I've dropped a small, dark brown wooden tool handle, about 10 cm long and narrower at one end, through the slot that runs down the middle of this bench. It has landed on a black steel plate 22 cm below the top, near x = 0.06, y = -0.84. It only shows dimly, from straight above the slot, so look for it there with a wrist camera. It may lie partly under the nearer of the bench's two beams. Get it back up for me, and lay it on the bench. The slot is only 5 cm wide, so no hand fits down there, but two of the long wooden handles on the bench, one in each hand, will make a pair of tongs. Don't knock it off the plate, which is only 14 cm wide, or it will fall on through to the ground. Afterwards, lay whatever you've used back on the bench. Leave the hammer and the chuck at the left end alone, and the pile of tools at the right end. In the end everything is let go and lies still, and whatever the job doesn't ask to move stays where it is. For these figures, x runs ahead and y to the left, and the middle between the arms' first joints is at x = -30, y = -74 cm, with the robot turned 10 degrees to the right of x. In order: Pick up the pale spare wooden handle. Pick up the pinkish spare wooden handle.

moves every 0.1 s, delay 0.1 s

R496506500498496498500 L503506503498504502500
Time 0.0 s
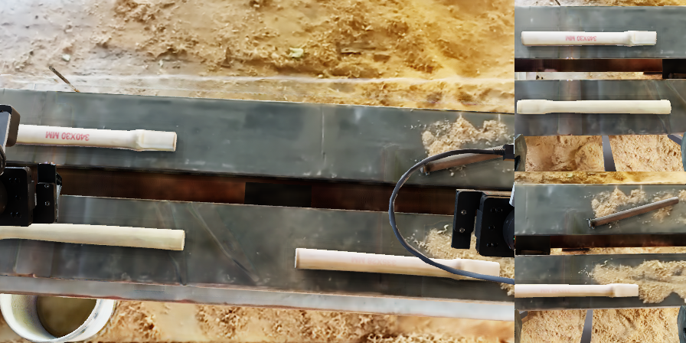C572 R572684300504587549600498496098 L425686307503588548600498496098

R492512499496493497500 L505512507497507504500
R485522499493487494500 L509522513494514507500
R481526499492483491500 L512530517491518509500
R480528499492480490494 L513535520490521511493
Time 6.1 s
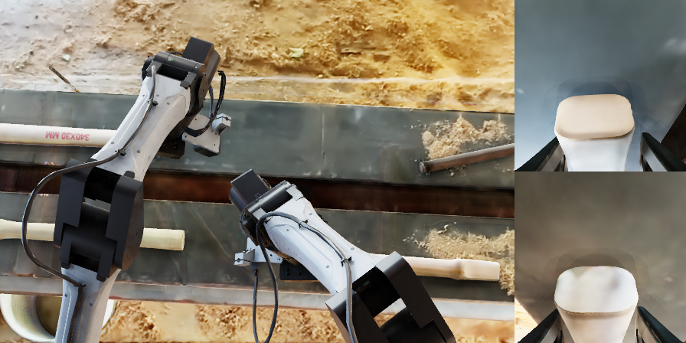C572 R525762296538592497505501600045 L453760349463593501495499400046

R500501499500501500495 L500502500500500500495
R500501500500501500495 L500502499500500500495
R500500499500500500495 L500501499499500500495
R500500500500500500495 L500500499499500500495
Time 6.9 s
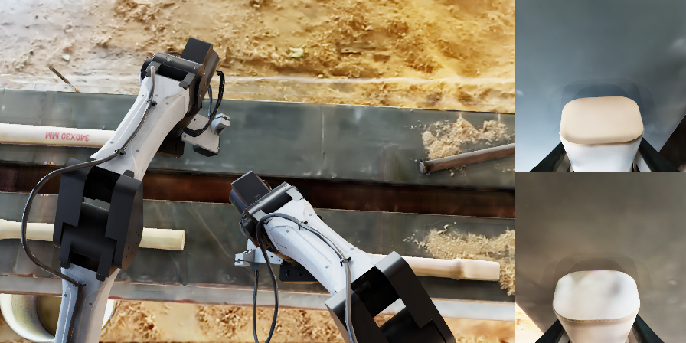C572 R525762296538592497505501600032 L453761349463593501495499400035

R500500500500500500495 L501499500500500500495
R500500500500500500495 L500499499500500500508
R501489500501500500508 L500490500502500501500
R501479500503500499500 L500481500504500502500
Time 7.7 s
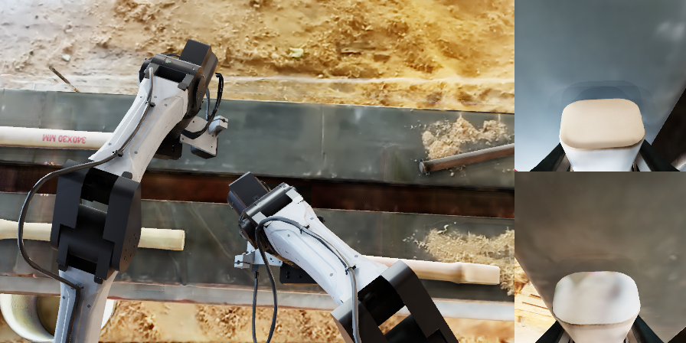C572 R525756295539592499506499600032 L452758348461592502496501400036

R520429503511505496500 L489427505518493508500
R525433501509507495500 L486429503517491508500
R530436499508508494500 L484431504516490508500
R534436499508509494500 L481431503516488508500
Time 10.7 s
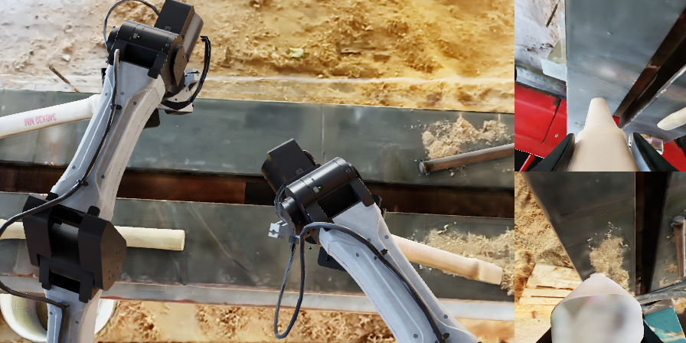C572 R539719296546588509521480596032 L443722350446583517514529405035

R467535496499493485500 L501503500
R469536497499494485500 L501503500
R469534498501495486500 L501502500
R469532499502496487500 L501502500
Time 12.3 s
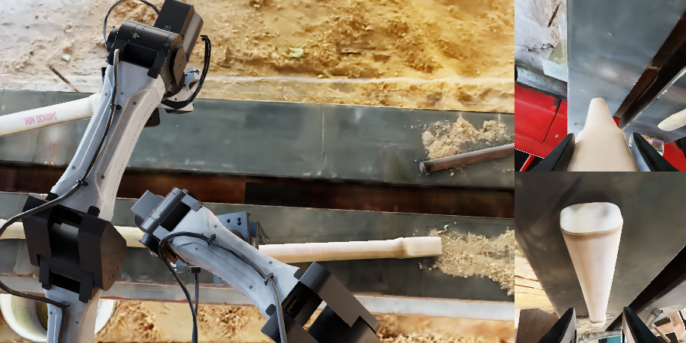C572 R503751297553584511493491599030 L443722350447583518514529405035

R496533494489497513500 L500503499
R493520495493497510532 L500502499
R493513494494498508532 L500502499
R494511493495498505517 L500502499
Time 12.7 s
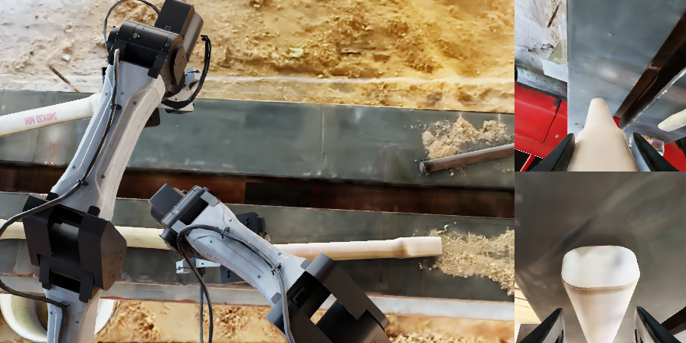C572 R503759298545589506492497600053 L443723350447583517514529405035

R498508493496498503500
R500507493496498501500
R501506493496498501500
R500494495497499501500
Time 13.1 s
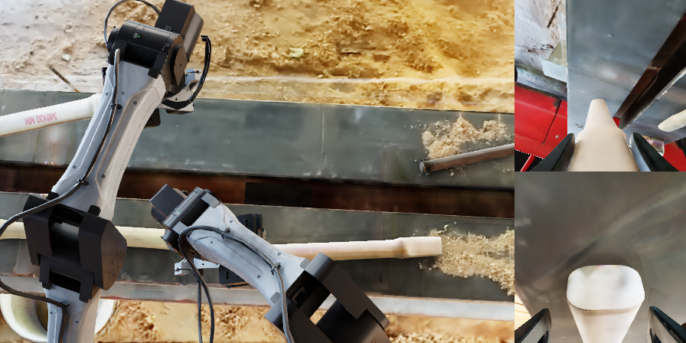C572 R502761297542591505491499600061 L443723350447583517514529405035

R500484496
R505468497499500505500
R509455498499500510500
R508462500500500509500
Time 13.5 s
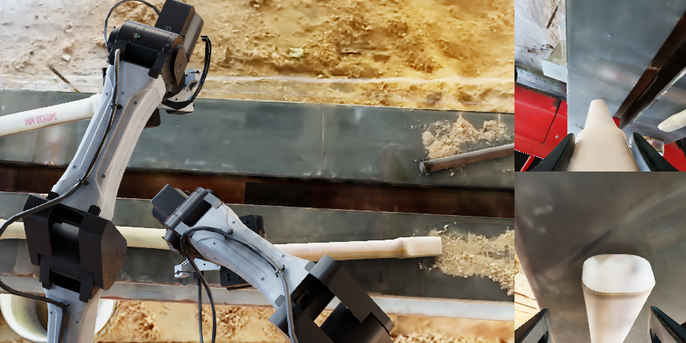C572 R502757296539592503491500600061 L443723350447583517514529405035

R508478498499500505500
R505498495497499499500
R504508493495499497500
R504508494496499497500
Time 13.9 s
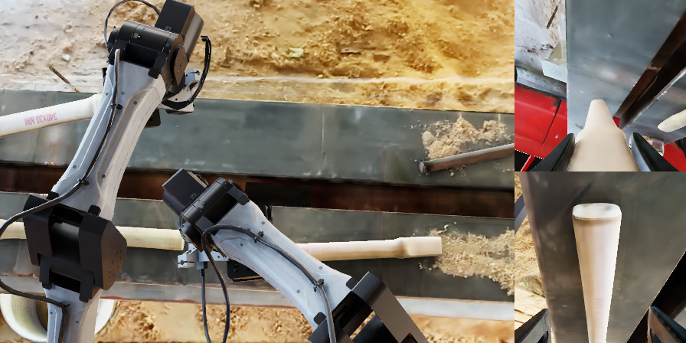C572 R503747297531595506491496600061 L443723350447583517514528405035

R503508495497499497500
R503507496497500497500
R502506497498500498500
R501504498
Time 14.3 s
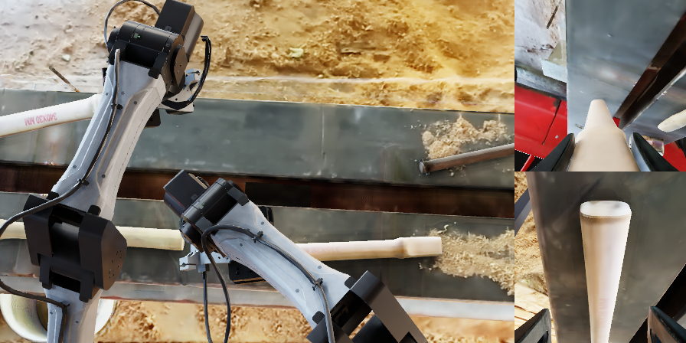C572 R504748296533594504491499600061 L443723350447583517514528405035

R500502499
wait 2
R504499500500507500500
R508498500500514499500
R517496501500528499500
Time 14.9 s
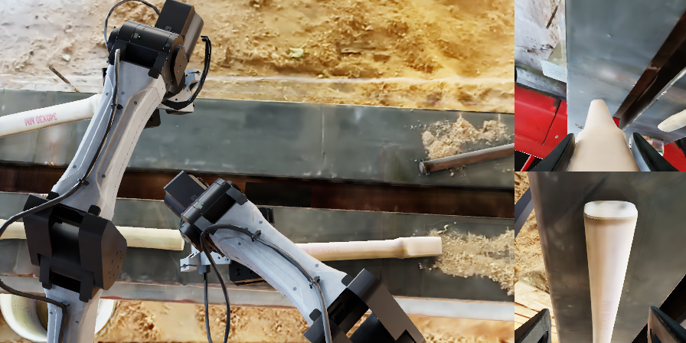C572 R504749296534594503492500600061 L443723350447583517514528405035

R524493503500540499500
R528489505501547500500
R529487505502550500500
R529487503502551500500
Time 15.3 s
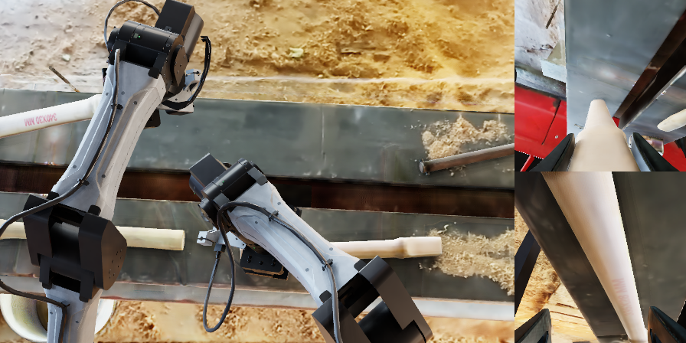C572 R511749296535593491521502598061 L443723350447583517514528405035

R529486502502551500500
R529486502503551500500
R530485502503551500500
R531485501503551500500
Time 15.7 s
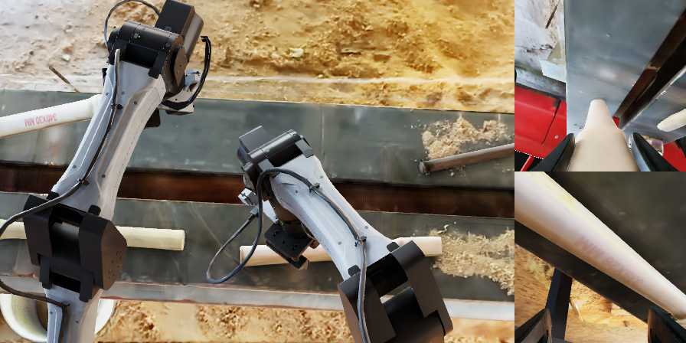C572 R523748298526592473570501571061 L443723350447583517514528405035

R532484501503551500500
R532484501503551500500
R531485502504551500500
R530487502503550500500
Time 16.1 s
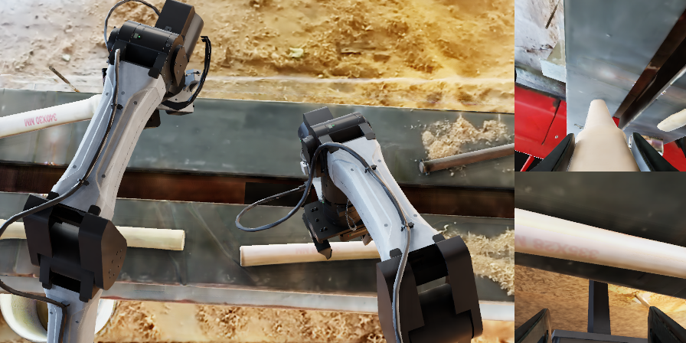C572 R535747299511592462596500528061 L443723350447583517514528405035

R529489503503550500500
R528492505504550500500
R527495506504550499500
R525498508505550499500
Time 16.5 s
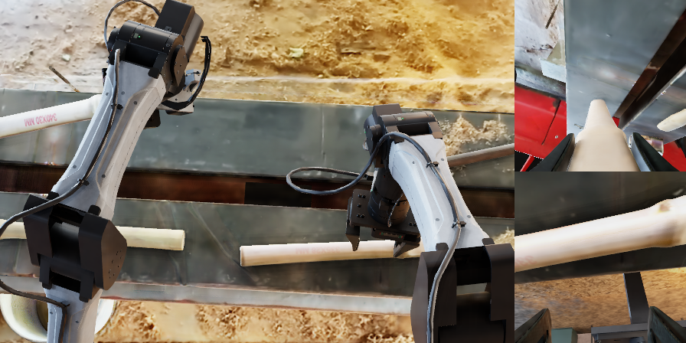C572 R546746299493591459597498478061 L443723350447583517514528405035

R524500511506550499500
R522502512506550499500
R522503514506551499500
R519504515506551498500
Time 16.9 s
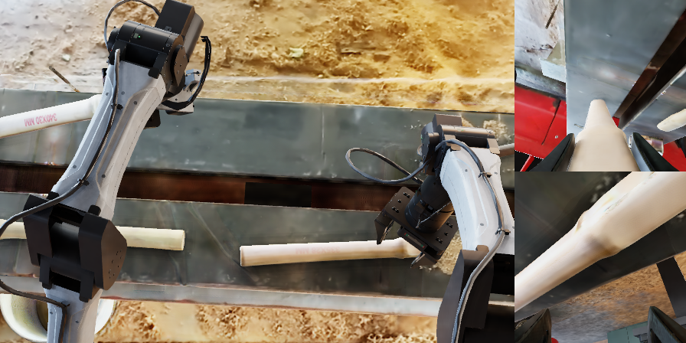C572 R554749298477591465579496439061 L443723350447583517514528405035

R518505516506551498500
R514503516507546498500
R512502517507542498500
R510499518507535498500
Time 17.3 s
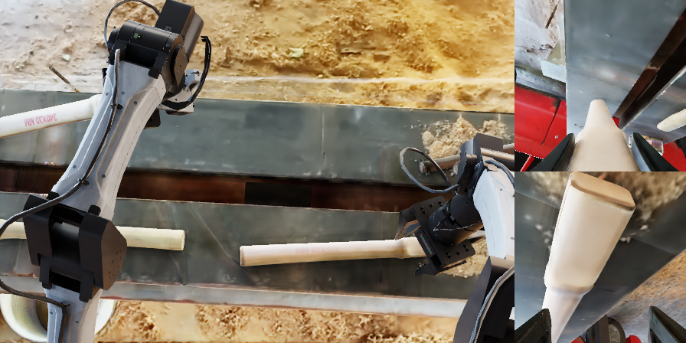C572 R561754298464591480537494407061 L443723350447583517514528405035

R509498518507530498500
R508499516507520498500
R508500514507513498500
R507497513506507498500
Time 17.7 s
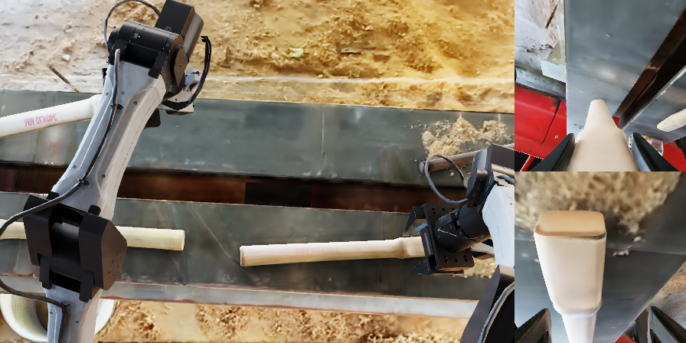C572 R563756300461591490512494401061 L443723350447583517514528405035

R506495511506505498500
R505494509505504498500
R505494509505503498500
R505494508505503499500
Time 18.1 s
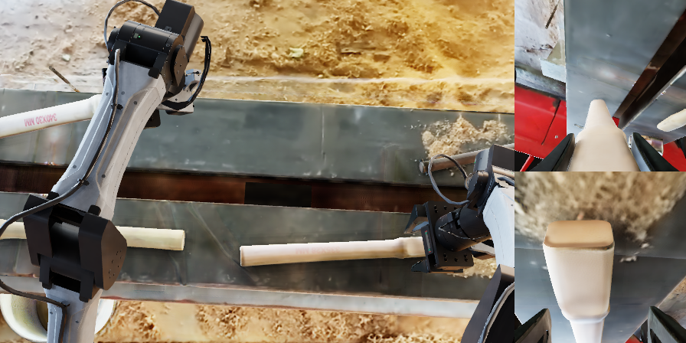C572 R563757301461592492510495401061 L443723350447583517514528405035

R504494507505503499500
R504494506504503499500
R502494505503502499500
R501496503
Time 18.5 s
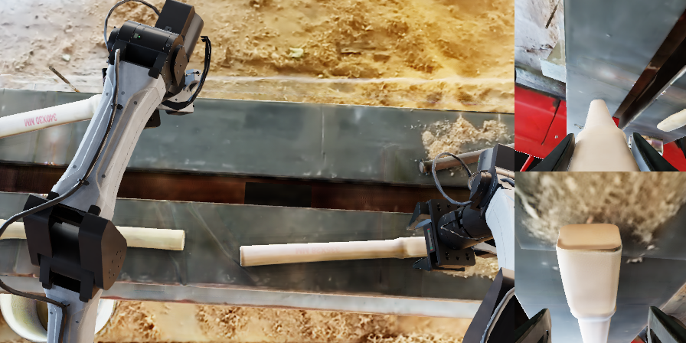C572 R564756302462592495507498400061 L443723350447583517514528405035

R501498501
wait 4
R502506501
R504513502
R504518502500500500495
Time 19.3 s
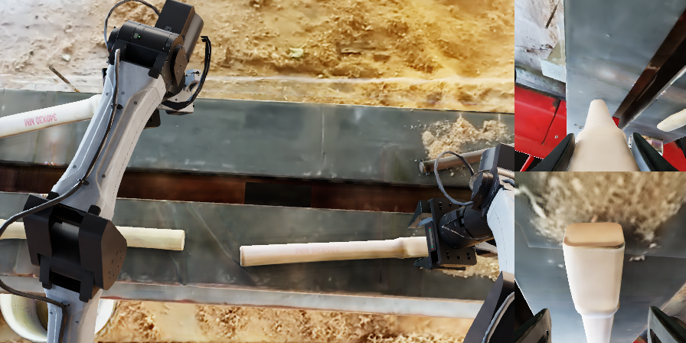C572 R565755303462592497506499400061 L443723350447583517514528405035

R502524500499500500495
R500524497498500500495
R499522496497500501495
R499516497497499501495
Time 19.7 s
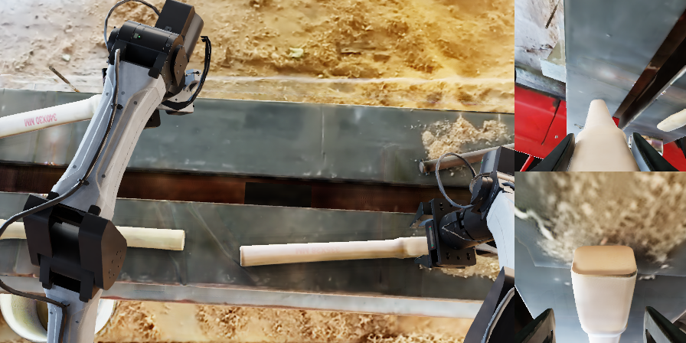C572 R566759304463593500505502400055 L443723350447583517514528405035

R499513498497499501495
R499511497497499501495
R499510496497499501495
R499510496497499501495
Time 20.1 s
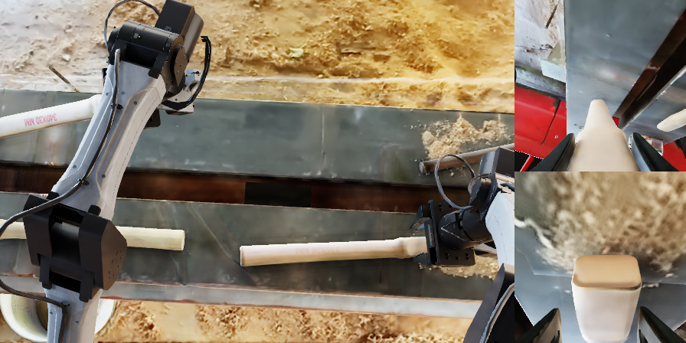C572 R566760304463593500505502400049 L443723350447583517514528405035

R499510496497499501495
R499509496497500501495
R499506497498500500495
R499503498499500500495
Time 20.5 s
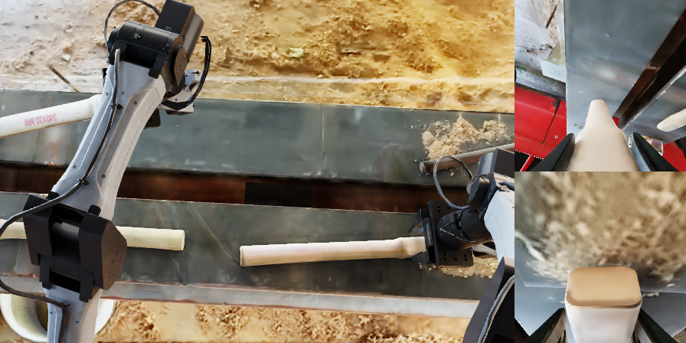C572 R565761304462593498505500400042 L443723350447583517514528405035

R500501499500500500495
R500500499500500500495
R500500499500500500495
R500500500500500500495
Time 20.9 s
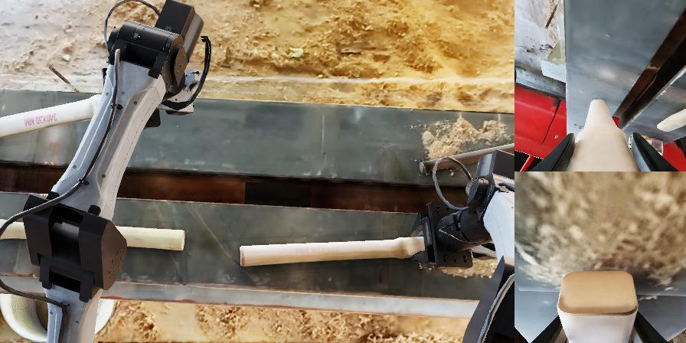C572 R565762303462592497505499400034 L443723350447583517514528405035

R500500500500500500495
R500500500500500500495
R500499500500500500495
R500499500500500500495
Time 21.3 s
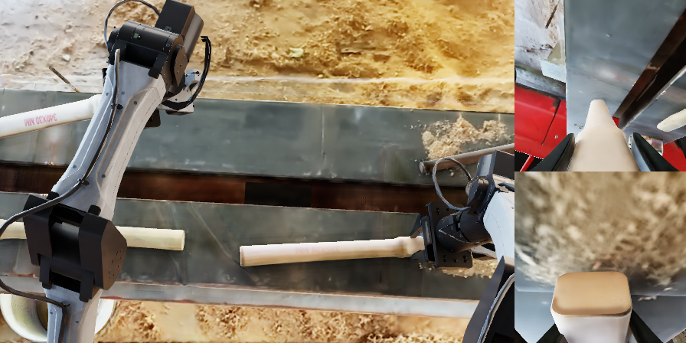C572 R565762303462592497505499400031 L443723350447583517514528405035

R500489500501499500508
R499479500503499501500
R497462500506499502500
R495446502509498502500
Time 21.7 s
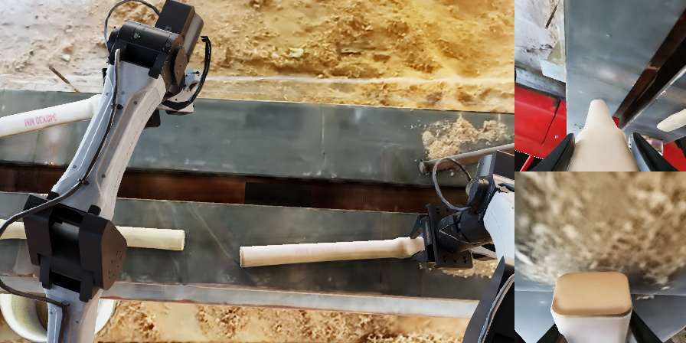C572 R565762302462592497505499400031 L443723350447583517514528405035

R490434504511497503500
R486430505511495504500
R480433502510494506500
R475436498508492506500
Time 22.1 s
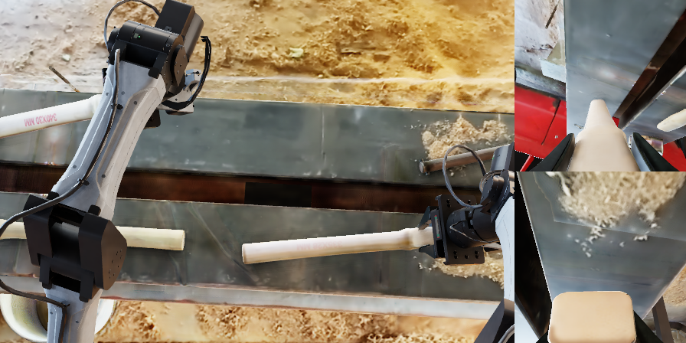C572 R565746304462592505507508401031 L443723350447583517514528405035

R469437496507491506500
R465437496507490506500
R465442495506490506500
R466447494505490506500
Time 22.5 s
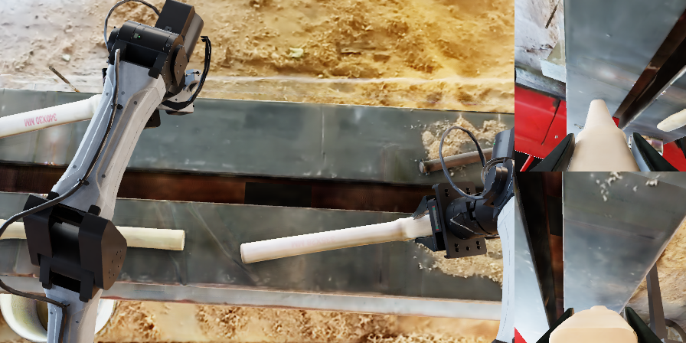C572 R559730304459591508514515402031 L443723350447583517514528405035

R474462494504493505500
R482474495503496504500
R489482496503498503500
R492484498504498502500
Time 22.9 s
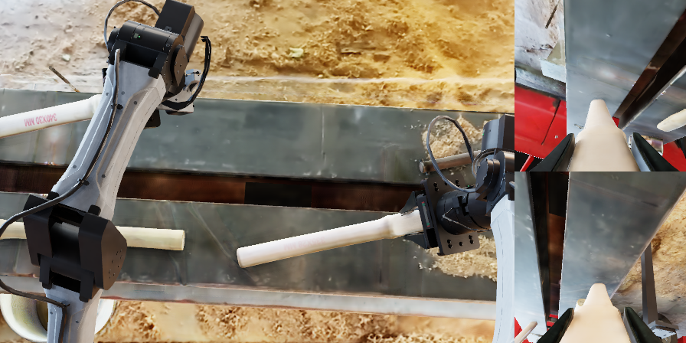C572 R553723303456590506520516403031 L443723350447583517514528405035

R492484500505498502500
R493484500505498502500
R494486501505499502500
R495490502504499501500
